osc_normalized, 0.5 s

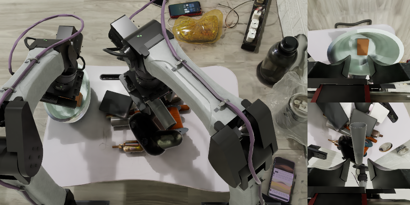R 271 -9 148, 6 3 -100, 54 -84 1, 59. L 326 248 60, 1 40 -92, 99 -10 -3, 58. Camera -8 -36 833, 38 5 -92, 1 -100 -5

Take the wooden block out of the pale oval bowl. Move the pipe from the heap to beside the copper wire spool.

[0.021, 0.012, -0.154, 0.008, -0.012, 0.000, -0.34, 0.014, 0.068, -0.154, -0.003, -0.002, -0.010, -0.32]
